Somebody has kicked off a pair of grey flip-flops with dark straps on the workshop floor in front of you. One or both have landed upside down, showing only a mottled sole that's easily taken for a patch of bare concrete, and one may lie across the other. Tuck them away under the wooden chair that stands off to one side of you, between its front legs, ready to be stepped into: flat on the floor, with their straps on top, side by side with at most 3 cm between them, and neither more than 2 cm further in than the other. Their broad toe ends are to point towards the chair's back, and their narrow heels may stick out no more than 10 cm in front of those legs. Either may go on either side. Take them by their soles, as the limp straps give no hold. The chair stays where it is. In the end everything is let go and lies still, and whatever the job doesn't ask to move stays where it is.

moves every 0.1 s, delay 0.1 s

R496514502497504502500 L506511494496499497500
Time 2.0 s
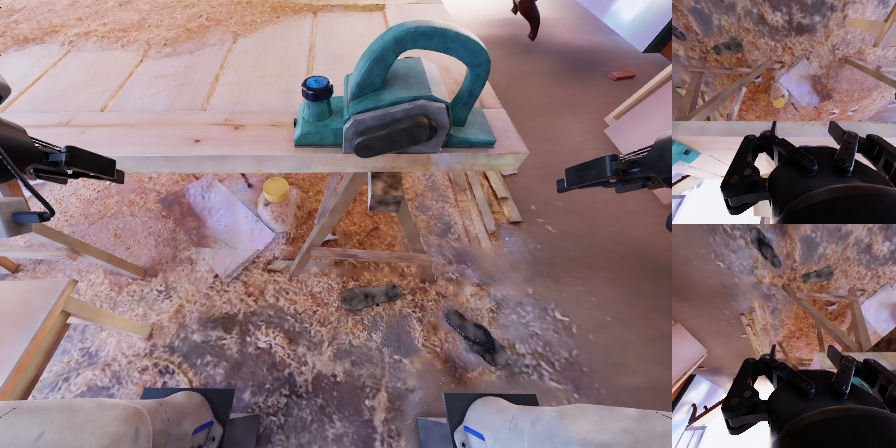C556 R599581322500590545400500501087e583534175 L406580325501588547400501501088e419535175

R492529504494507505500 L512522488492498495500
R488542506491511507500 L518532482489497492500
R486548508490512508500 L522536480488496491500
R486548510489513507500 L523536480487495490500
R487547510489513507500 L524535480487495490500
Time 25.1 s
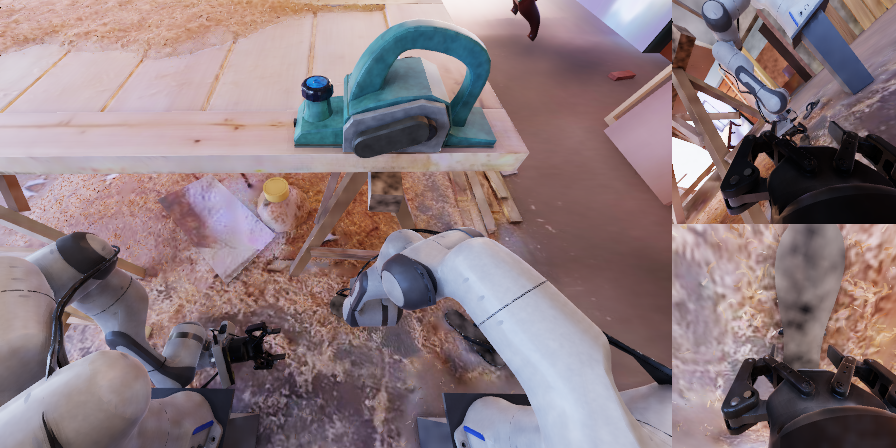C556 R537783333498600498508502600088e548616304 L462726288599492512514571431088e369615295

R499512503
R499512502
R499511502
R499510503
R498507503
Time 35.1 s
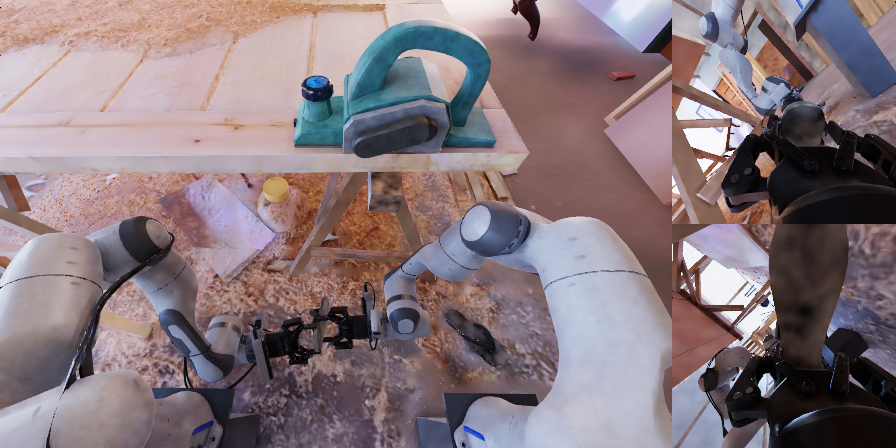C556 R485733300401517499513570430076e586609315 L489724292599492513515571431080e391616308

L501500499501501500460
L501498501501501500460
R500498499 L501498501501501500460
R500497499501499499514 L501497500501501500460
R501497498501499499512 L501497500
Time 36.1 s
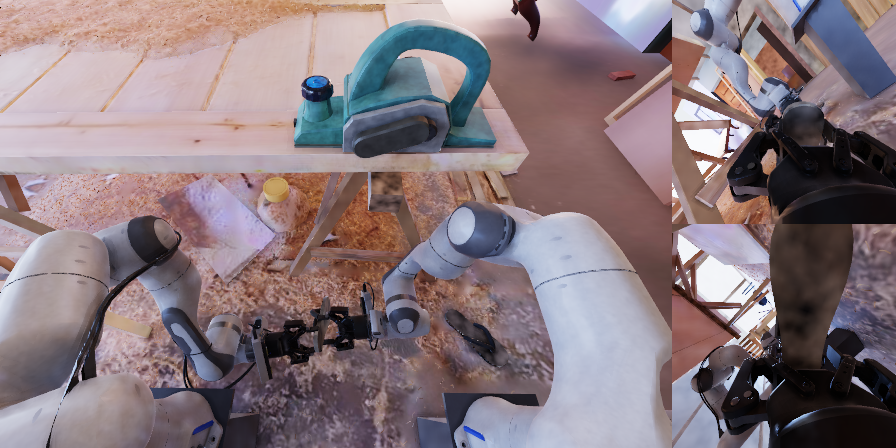C556 R486733300402517496515571431088e580606316 L489724291599492512514571431068e394616309

R545500487496492499500 L454498489494509502490
R540500484495491499500 L458497488494510502490
R540502481494488499500e501492501 L458494487492513502490
R540503478494487498500e497493501 L458494484491514502490
R543505474493484497500 L456494480489515503490
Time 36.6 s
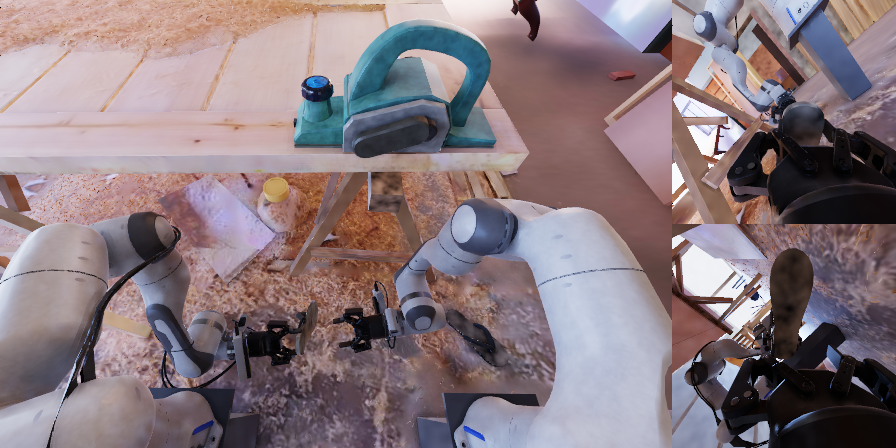C556 R500734296403520487523571433088e581603316 L474725289600495503506567426068e394611311

R531503479494488497500 L467495484492511502490
R532504480494488497500 L467495483491511503490
R535505479494487497500 L466495481490511503490
R542507475493485496500 L461495478489513504490
R535506481494489497500 L467496482491510503490
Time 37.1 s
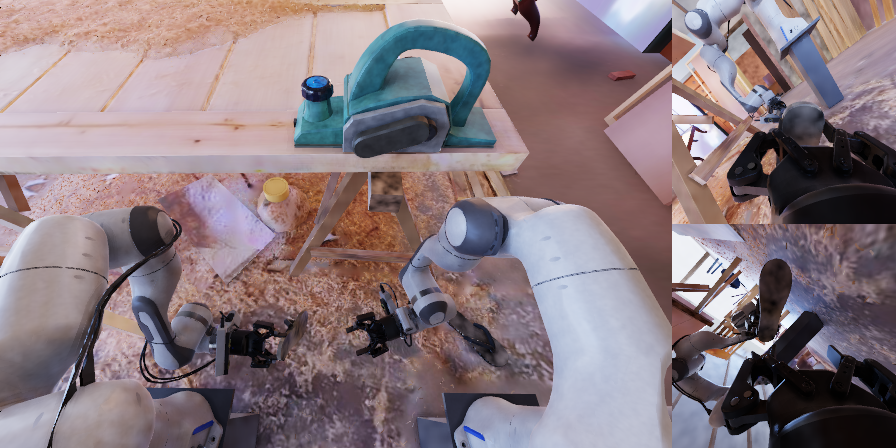C556 R512736289408523469538567436088e578600316 L462724284599500489492559420068e395606312

R536507482494488497500 L466496482490510504490e493491499
R538508480494487497500 L465496481489511504490e492492499
R544509477494485496500 L460497478488512505490
R535509482495489496500 L467498482491509504490
R537509481495489496500 L466499482490509505490
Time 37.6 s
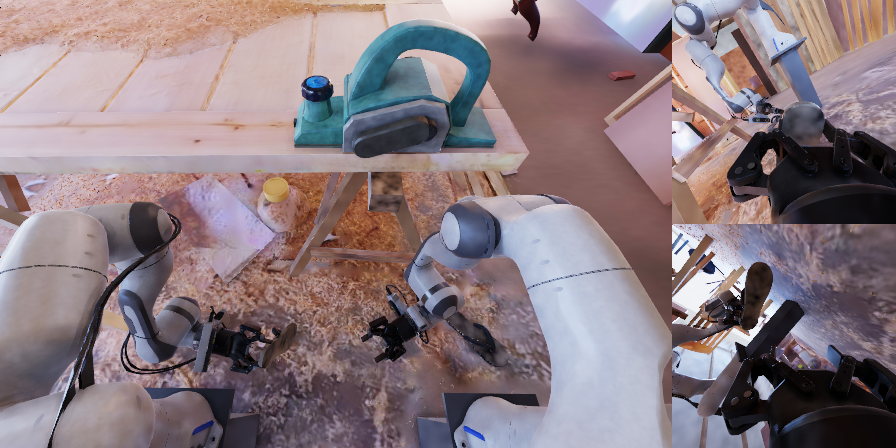C556 R526738284415526454551564442088e576600316 L450723279597503477478549415068e395603313

R539509480495488496500 L466498480489510506490
R546510477495485496500 L462498477488512506490
R537509482495489497500 L469498481490509505490e494497499
R538510482495489496500 L468498481490509505490e492497498
R541511480495488496500 L466498479489509506490
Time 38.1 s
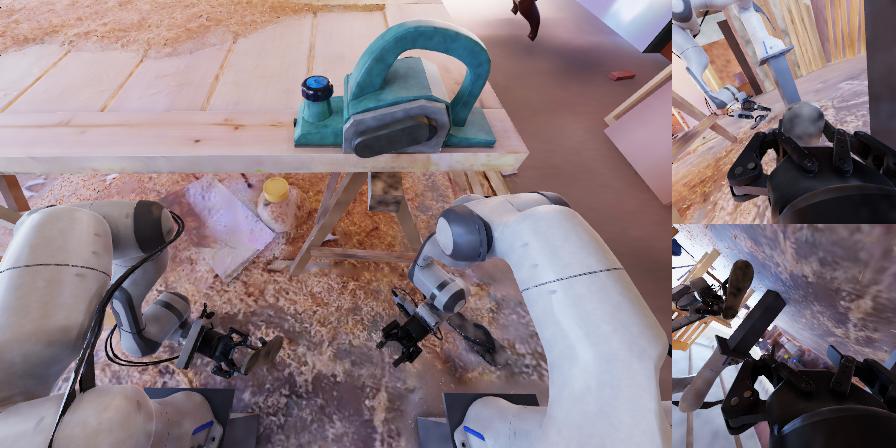C556 R540739279425530441563560451088e574600316 L439723273593507465465537414068e396601314

R547513477495486495500e507515498 L461499477488510508490
R538512480495489496500e510516499 L467500480491508507490
R540514480495489496500 L467500480491508507490
R543516480496488496500 L466500479490509507490e493499498
R550518478496486496500 L462500476488510509490e493500498
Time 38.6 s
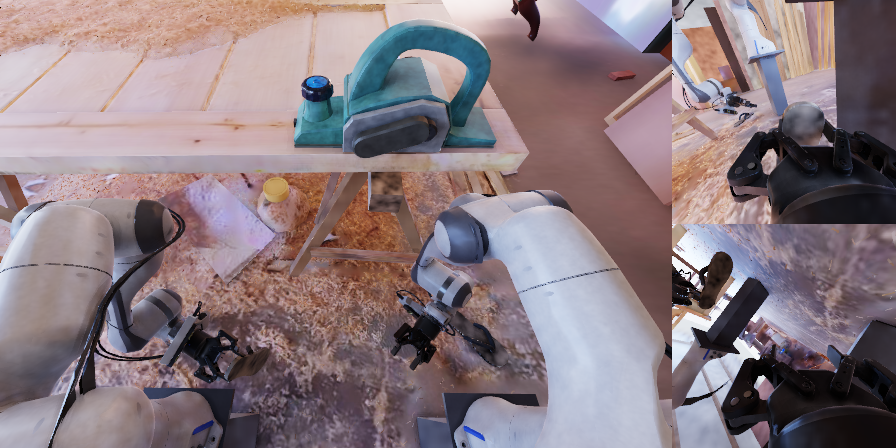C556 R553740276437532429572557461088e573600316 L428722268589510455454524415068e397600314

R540517480496489496500 L469501480491508507490
R541517481496488496500 L467503479491508508490
R544516480496486496500 L466504478491509509490
R551516479496484496500e509521497 L462505475489511511490
R541515482497488497500e512519498 L468505478492509509490e493502498
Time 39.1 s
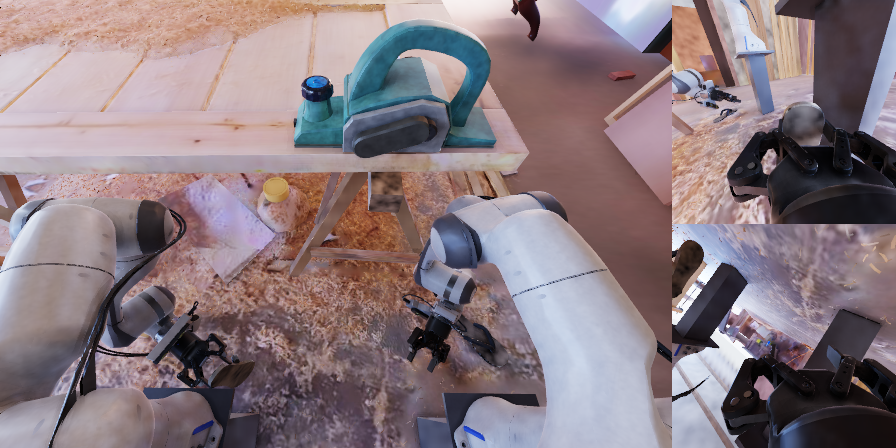C556 R568742273451534420581553474088e572602315 L418721264583512446444510418068e397599314

R543516483497488497500 L467506477491509509490e491503497
R547518484498488496500 L466507475491509510490
R553520484498486496500 L461507474490509511490
R544519485499489496500 L467507478492507509490
R545520485499487497500e513520497 L466508477492508510490
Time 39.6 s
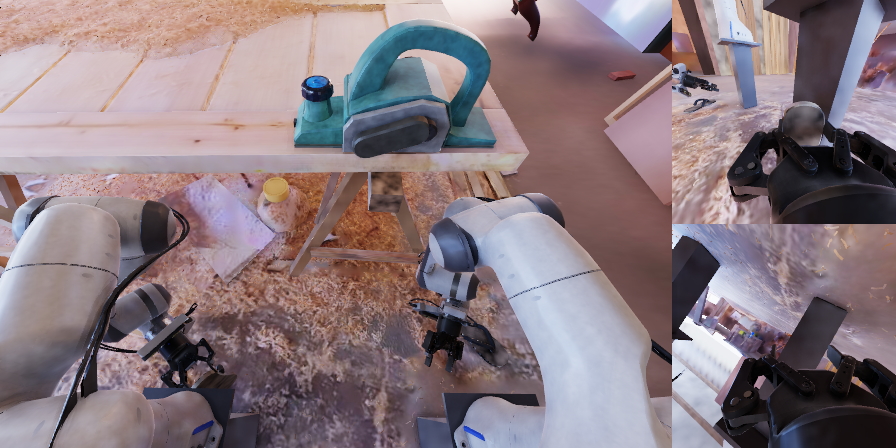C556 R582743271466535412586550487088e572604315 L408721259575515436436495424068e398599315

R548520486499485498500e513520497 L465509475491509511490e492508497
R553520486499484498500 L461510471490511512490e492510496
R542519487499489498500 L468510475492508509490
R544519489500488498500 L467510475493507510490
R547520490500486498500 L465511474493508511490
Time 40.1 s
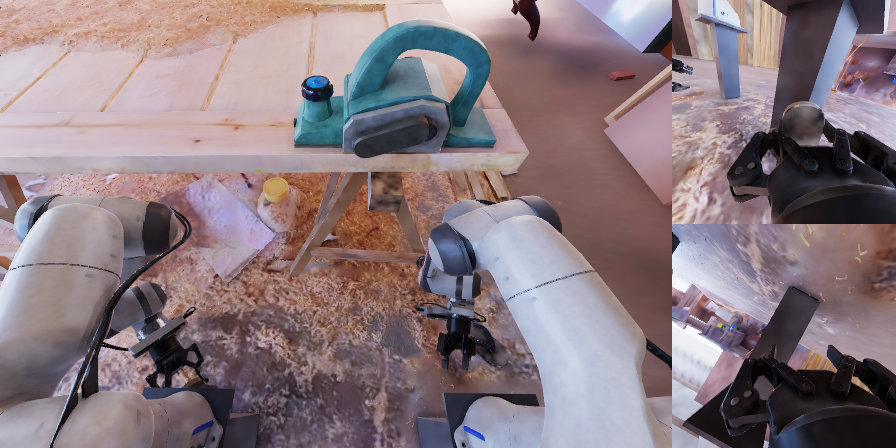C556 R597744271483536408589546502088e572606315 L398722254566518427430480431068e399599315

R553521491501483499500e513519497 L460512472492510513490
R542519489500487500500e516517498 L468511476493508510490e490511496
R542520491501487500500 L467512476493509510490e489512495
R545522493502487500500 L465513475493509511490
R552523496502485500500 L462514474493509513490
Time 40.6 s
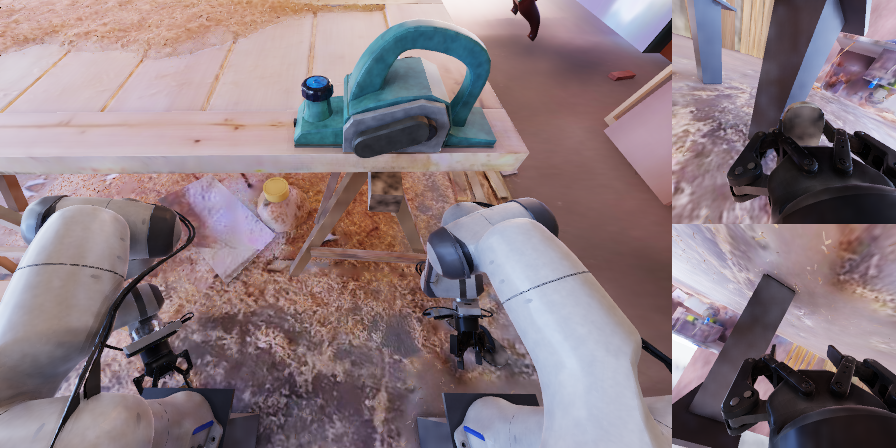C556 R611746273501539408588543519088e571608314 L388723250556520420427466440068e400601315

R541521493501489501500e520517498 L469513477494506510490
R542522495502488501500e520516498 L467513476494507511490e487513494
R543524497504487501500 L464515475494509512490e488513494
R547526501505487501500 L460516474494510514490
R537523496504491501500 L470514478496507510490
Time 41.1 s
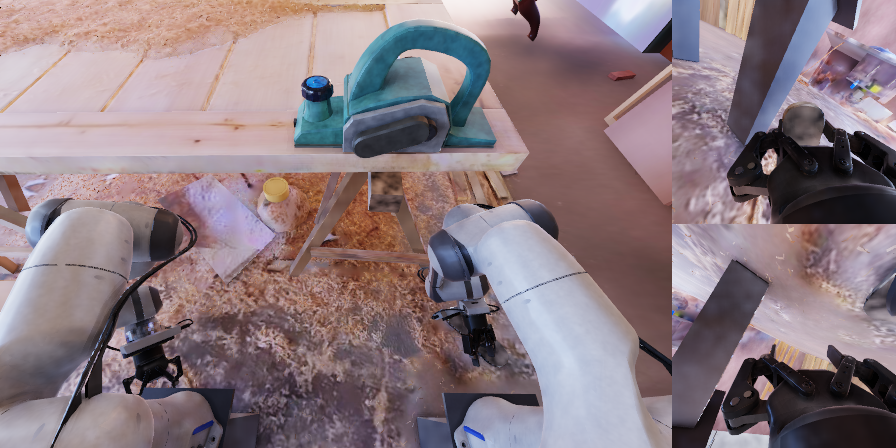C556 R625749278518543412584540537088e572609314 L378726246545523414428452450068e400603314

R537524497505491502500e523511499 L468516477496507511490
R540526500507489502500e525510500 L464518476496508513490e488515493
R541527502509489502500 L461520475496510515490e488516493
R541528504513491503500 L457524475498511517490
R540528505516492504500 L455529475500511518490
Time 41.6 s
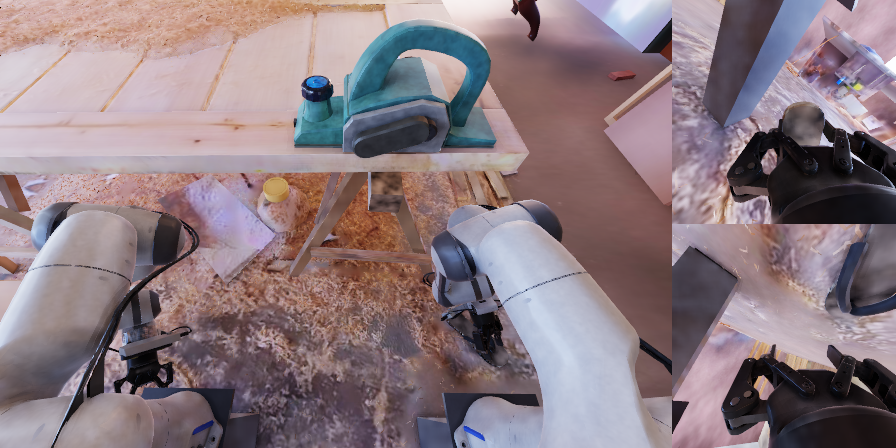C556 R638754286532552421577535554088e574610314 L367730242532526409432439459068e400606314

R531524499513493504500 L461526476500509515490
R524522498514495506500 L460528476501509516490e487519492
R518522499515496508500e536493503 L459531477503510518490e486519491
R512519497513497508500e537492503 L465529479503508515490
R505518497515500511500 L467533480507505515490
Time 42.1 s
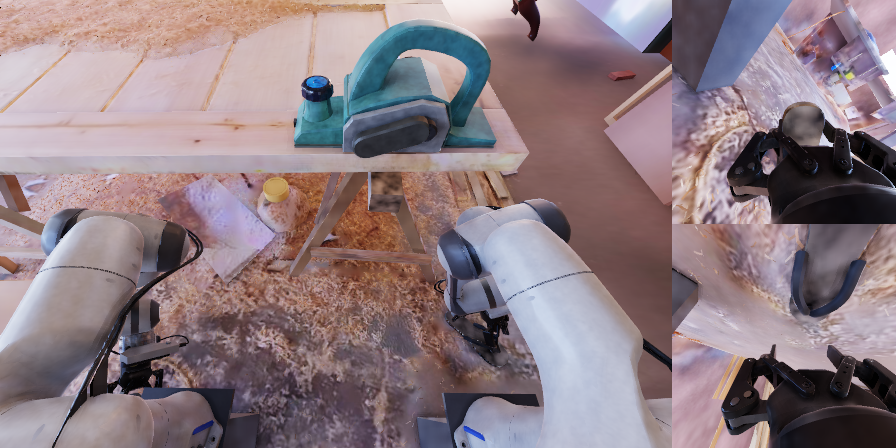C556 R650759295539567437569523568088e578609315 L354738239514534407441427465068e400610313

R498517498518502513500 L466536480511504516490
R493515494515503512500 L472531480509503513490e476511490
R487513494516504513500 L473531480512501513490e471506489
R482513495518504515500 L475533482516500513490
R475513498521505517500 L478536485521497512490
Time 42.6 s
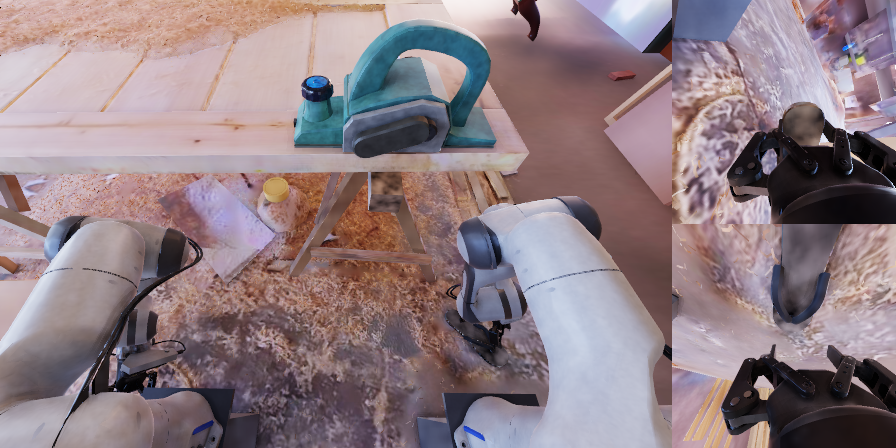C556 R652762300534582454567514573088e588605316 L342748239499546411453422460068e398613311

R471511498522506518500 L482535486523496511490
R466508500522507519500 L490533488525493509490
R463505503523507519500 L496531491526491507490e445489479
R462503505521507518500 L502525492525490504490e443486477
R464501506518506516500 L505519494522490502490
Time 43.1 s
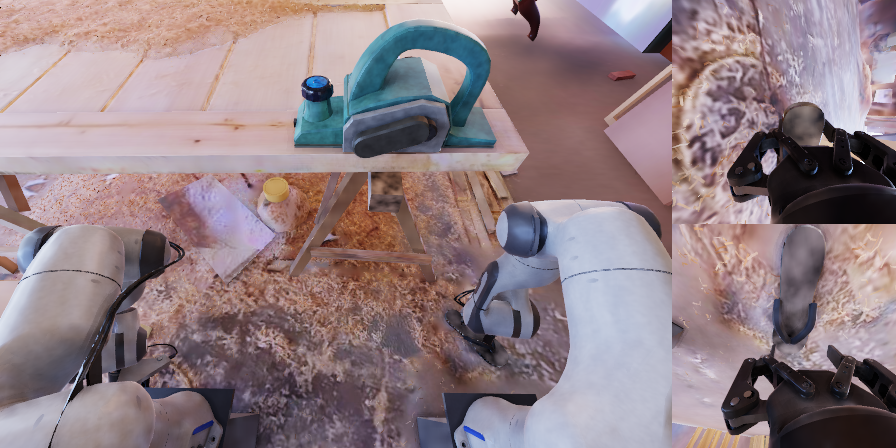C556 R645765304518596477568505573088e605600314 L334759239492569428464430438068e388613308

R468500505514506513500 L506513496518491500490
R474500503510505510500 L507508496513493499490
R477500503508504509500 L508506497510495499490
R479501502507503508500 L509505496509496499490
R480501502506503507500 L509505495508497498490e473491484
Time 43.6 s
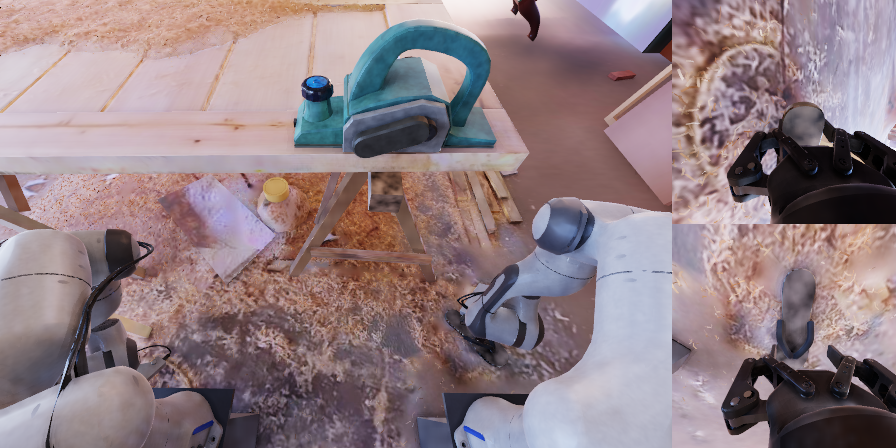C556 R638764308507599491570502571088e618597310 L333763240494580440471441424068e377610303

R482501501506503507500 L509505493508497498490
R483501500506503507500 L508505493508496498490
R483500500506503507500 L508505493508495499490
R484500499506503507500 L509505493508495499490
R487501497505503506500 L509504493506496499490
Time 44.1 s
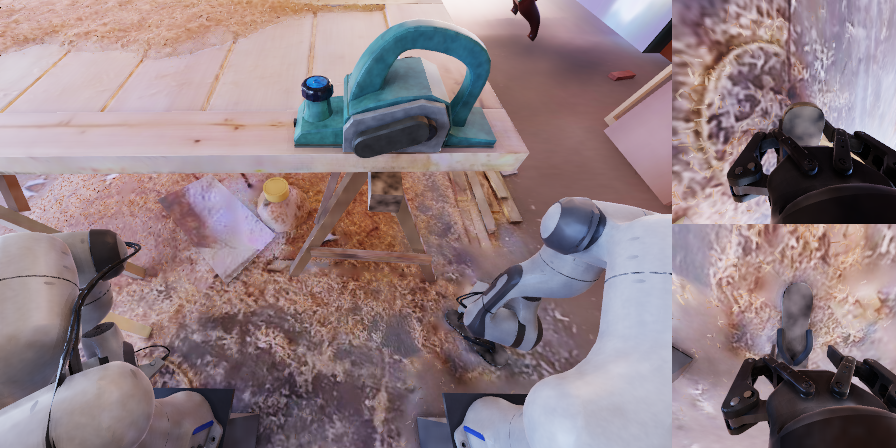C556 R635764311504600496571500571088e621597309 L333764241495583445472446421068e373609301

R488501496504503506500 L509503493505497498490
R490502495503503505500 L508502493504498498490
R490502495503502505500 L508502493503498498490
R490502495502502505500 L507502493503498498490
R490502495502502505500 L506502492503498499490
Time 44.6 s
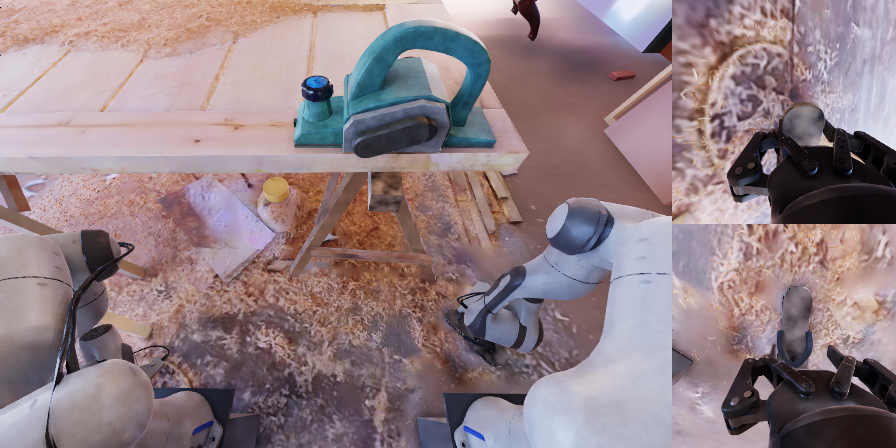C556 R634764311502600497571500570088e623597308 L334765241496585447472448419068e371608299

R492501495502503504500 L504501493502498499490
R497501495502502502500 L502501496
R501501496
R501501497 L500500502
R500502499 L500500502
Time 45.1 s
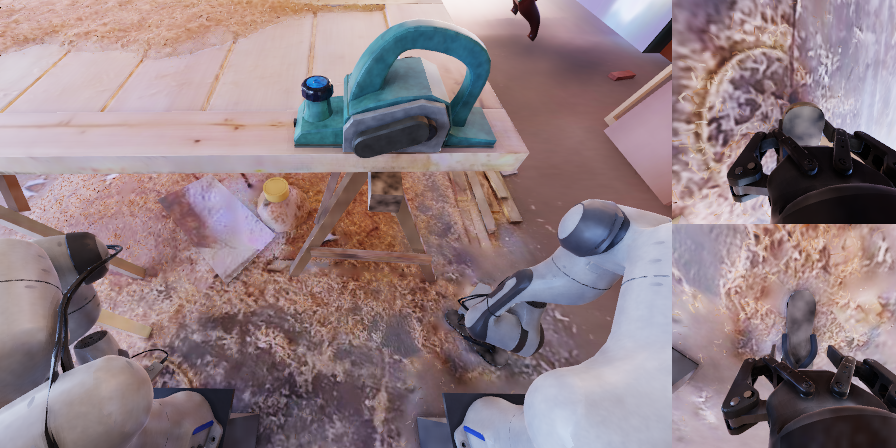C556 R632764310498600500572501569088e627597305 L336765239498586449474451417068e367607296

R499502501
R499502501
R500502500
R501502500
R501502500
R501502500
R501502500
R502502500 L499500498
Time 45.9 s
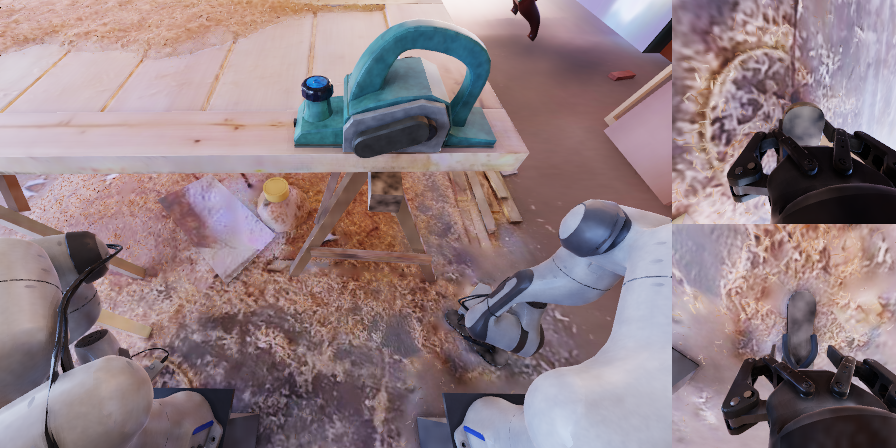C556 R631764310498600500572502569088e627597305 L336765240498586450473451417068e367607297

R502502500 L498500498
R503502500 L498500498
R503501500 L498500498
R503501500
R502501500
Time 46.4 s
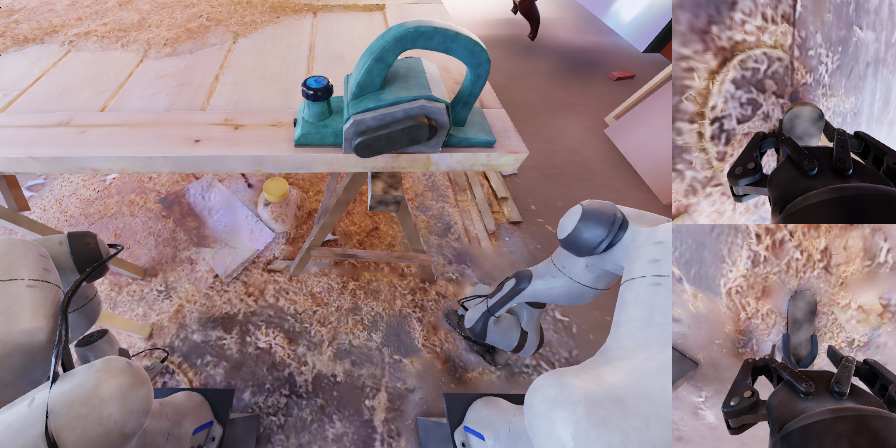C556 R631764310499600499572501570088e626597305 L336765239497586449473451417068e368607297

hold
hold
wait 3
R496510506 L498506506505498502490
R493520512500499500500 L497510512510497503490
R491530515 L495515517516495504490
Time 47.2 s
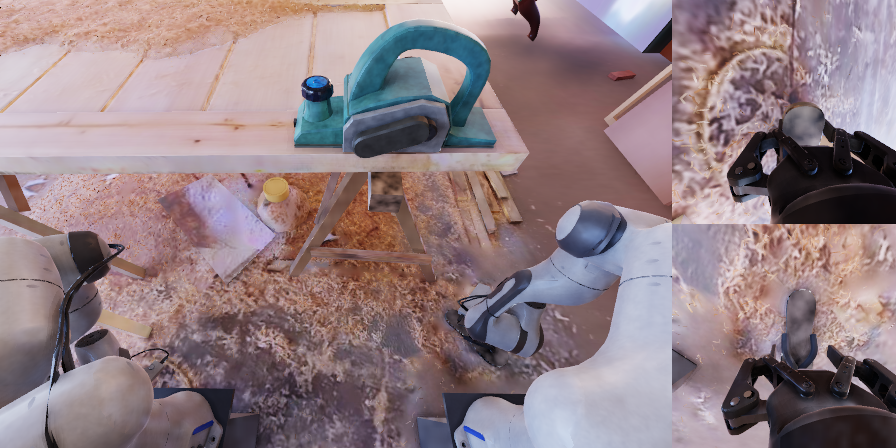C556 R632765311499600500572501569088e626599306 L336765239497586449473451417068e367607296

R490536514 L495519520521493505490
R492537509 L493520520525492505490
R495534505 L491520520527492506490
R498529503 L488519520527493506490
R500525502 L485519520527493507490
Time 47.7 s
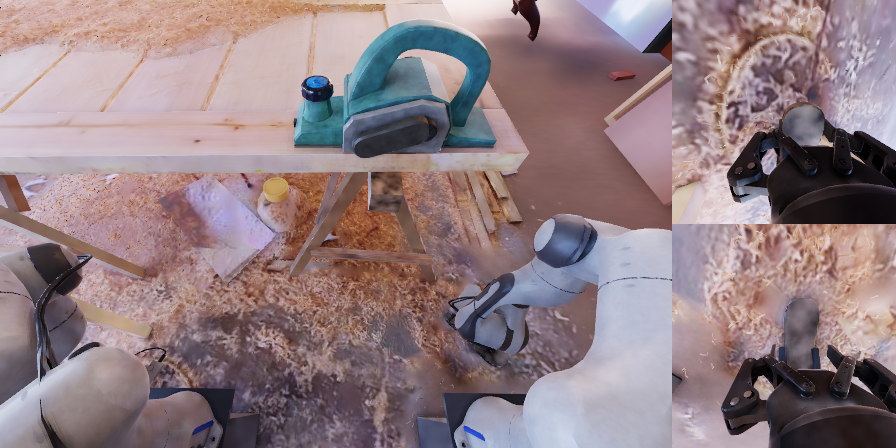C556 R629775314500600500571500570088e622608306 L334770245494595469484468406068e357608285

R500521502 L480518518527494507490
R499518502 L476517516526494507490
R499515501 L467518511521496506490
R499514501 L459518506516497506490
R499510500 L463514507511499506490
